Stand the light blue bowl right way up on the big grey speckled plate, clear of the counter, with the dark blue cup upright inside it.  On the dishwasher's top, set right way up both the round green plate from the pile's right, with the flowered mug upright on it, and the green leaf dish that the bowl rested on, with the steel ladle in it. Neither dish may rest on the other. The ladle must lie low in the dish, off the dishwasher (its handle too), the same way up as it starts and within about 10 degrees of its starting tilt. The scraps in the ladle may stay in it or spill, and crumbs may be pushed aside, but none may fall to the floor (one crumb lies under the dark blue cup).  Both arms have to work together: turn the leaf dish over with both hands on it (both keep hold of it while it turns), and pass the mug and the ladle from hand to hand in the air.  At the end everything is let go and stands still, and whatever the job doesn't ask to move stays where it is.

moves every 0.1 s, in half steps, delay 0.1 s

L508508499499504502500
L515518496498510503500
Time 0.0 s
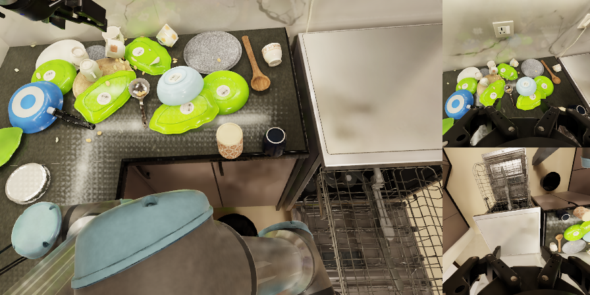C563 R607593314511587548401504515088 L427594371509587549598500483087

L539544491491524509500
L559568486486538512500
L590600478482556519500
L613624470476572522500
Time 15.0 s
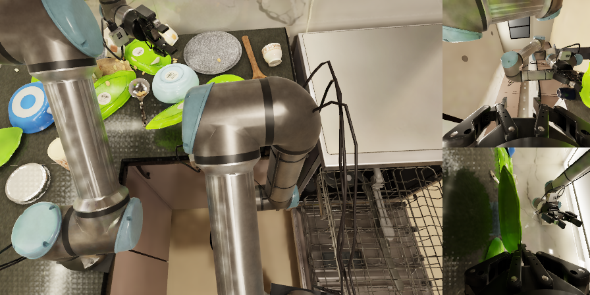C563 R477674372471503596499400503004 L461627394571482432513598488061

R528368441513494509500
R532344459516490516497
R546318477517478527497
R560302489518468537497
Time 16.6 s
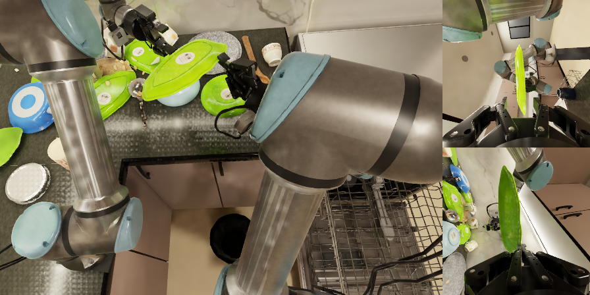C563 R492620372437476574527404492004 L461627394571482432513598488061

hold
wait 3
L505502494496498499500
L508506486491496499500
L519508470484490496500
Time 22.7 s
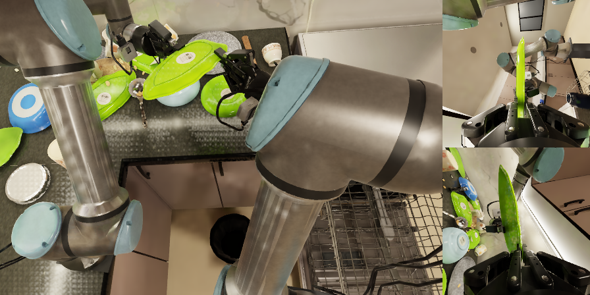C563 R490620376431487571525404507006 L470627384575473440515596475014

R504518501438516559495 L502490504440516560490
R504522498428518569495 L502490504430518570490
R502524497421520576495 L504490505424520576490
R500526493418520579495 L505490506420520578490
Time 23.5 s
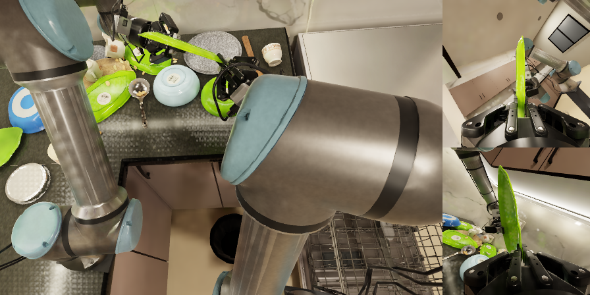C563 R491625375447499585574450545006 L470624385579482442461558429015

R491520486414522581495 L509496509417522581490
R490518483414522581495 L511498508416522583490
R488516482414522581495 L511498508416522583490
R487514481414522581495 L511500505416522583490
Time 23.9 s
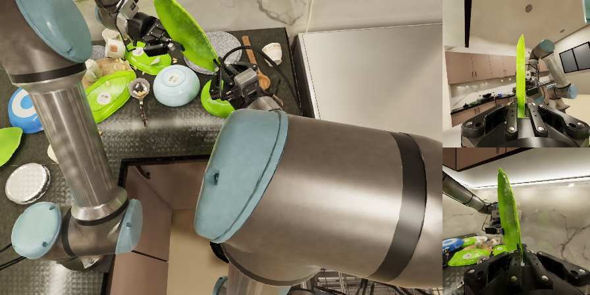C563 R490627374453512587587495548006 L471624387579488440441515420015

R484512481416522580495 L511500505417522581490
R484510481416522580495 L511502505417522581490
R482508480414520581495 L511504505416522580490
R482504480416520583495 L509508504414522581490
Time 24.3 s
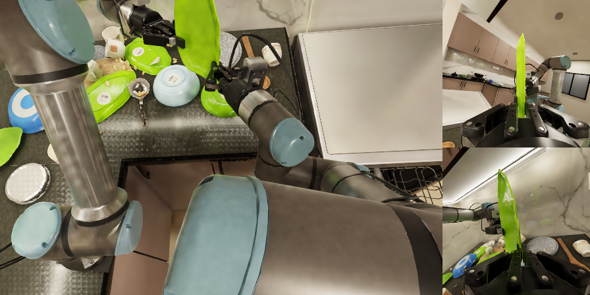C563 R488628372454527584585539534006 L472624388577493436438467429015

R481500482416520583495 L510508503414522581490
R483496483416520583495 L509510501414522581490
R482494484414522581495 L509510501414522581490
R483490486414520581495 L507512500414522581490
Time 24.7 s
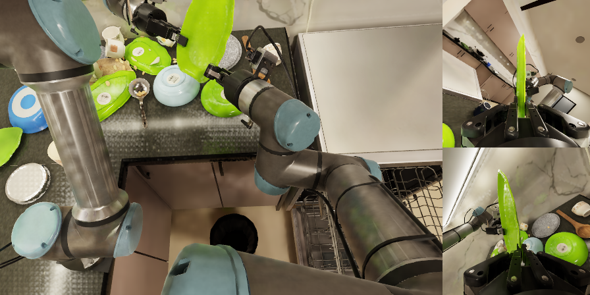C563 R486628370449539577568573508006 L473625389573495432451426453015

R485488487416520580495 L507512500417522581490
R485488490423518573495 L507512497425520574490
R489486492431518566495 L505510496431520566490
R490488493445514552495 L505508496445516552490
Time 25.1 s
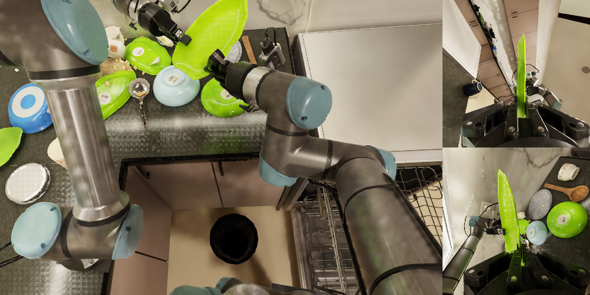C563 R484627368441546567540588475006 L474626389568494427477404486015

R494490495458510541495 L502506497458512538490
R495494497473506527495 L502504497473508525490
R496498499484504516495 L502502497484504516490
R497500500491502509495 L502502497491502509538
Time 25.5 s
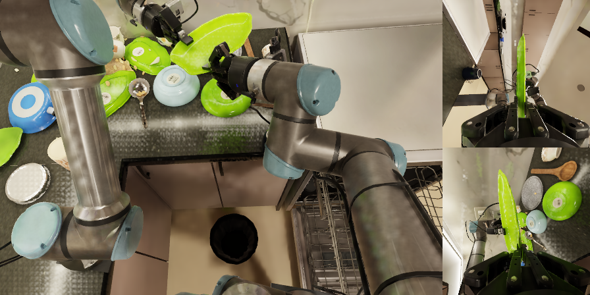C563 R484625368436547561522587457006 L474627389566492425494400505014

R497502500497500505495 L502500497495502504538
R500502500 L502500497498502503538
L502500497499502502539
L501500498499500502534
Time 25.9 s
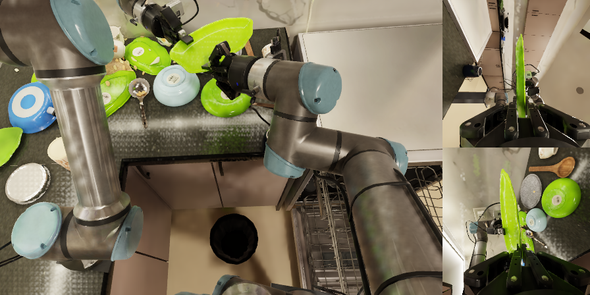C563 R483625368435546560520587455006 L474627389566492425497400508027

L501500498500500500518
hold
hold
hold
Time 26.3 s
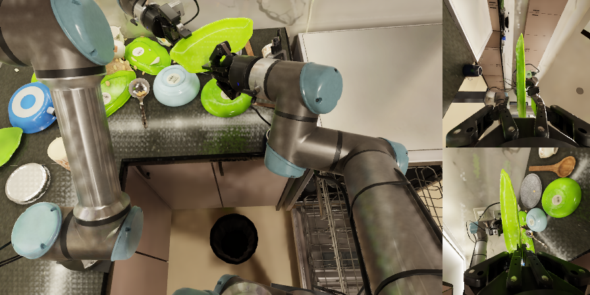C563 R484625368435546560519587455006 L474627389565492425497400508053

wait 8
R507498493
R514498483
R540500465500502500495
R565502448
R609514458500516500495 L500506503507504497506
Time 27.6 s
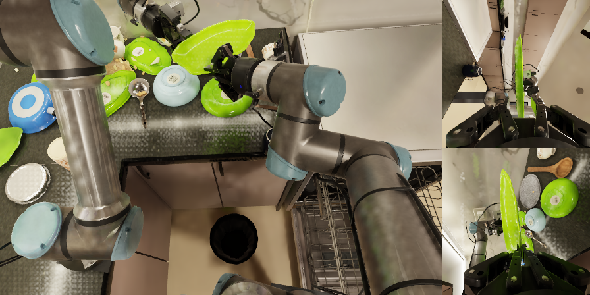C563 R486625366435546560519587454006 L475627389566492425497400508053

R646526472500526500495 L503512507515506496506
R676540496500538500495 L508532513538514488512
R694550514500546500495 L513550519559520483512
R702558527500550500495 L519576531587532474514
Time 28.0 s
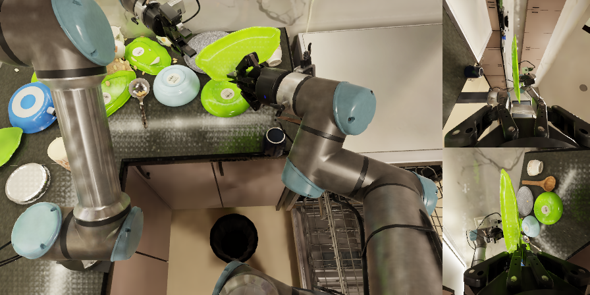C563 R501628362441546566515587452006 L475628389564496423496400501057

R708562533500550500495 L522594541609544468511
R710570537500550500495 L527606551623556463514
R710574537500548500495 L530614561631568458512
R707580541500546500495 L533616568632578460514
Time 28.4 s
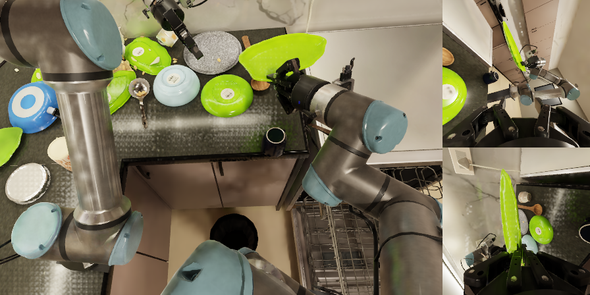C563 R526635366456546577505587450006 L477639393552523417481409463069

R706582542500544500495 L535614572631586461512
R703586543500542500495 L537616578629594465514
R703588543500542500495 L539614582625600469512
R705588544500542500495 L543616588621608471508
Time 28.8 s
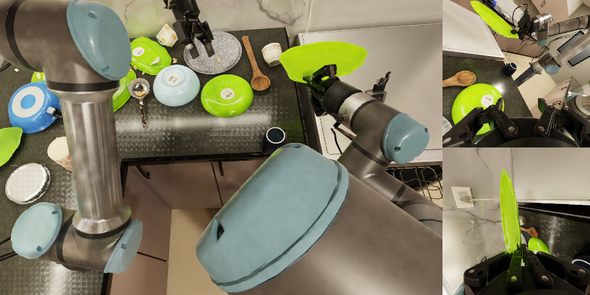C563 R550645371470547583496587450006 L481653401531560426449445434081

R705590544500542500495 L546616594618612476506
R704590541502542501495 L549618599613618480500
R704592541502542501495 L551620603609620485500
R704592538502544501495 L549610597597612491500
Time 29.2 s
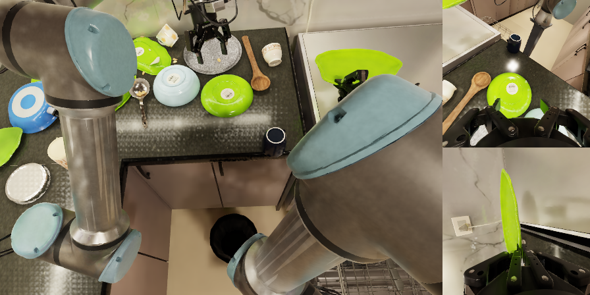C563 R574655377485547587487587452006 L486668412512589455417484447087

R705592537500544500495 L546600587588604497500
R705592534498546499495 L537578568569582500500
R706594532496546499495 L528558550553562501500
R703596530494546498495 L519536531533540502500
